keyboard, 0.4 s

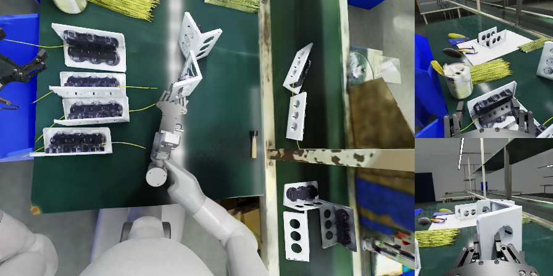R 75 565 173, 19 -24 95, 98 0 -19, 21. L -249 471 205, 39 25 89, 91 3 -41, 70. Camera 701, 29 96 6, 96 -29 0

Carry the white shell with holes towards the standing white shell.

R> a2 r1 s10 z18
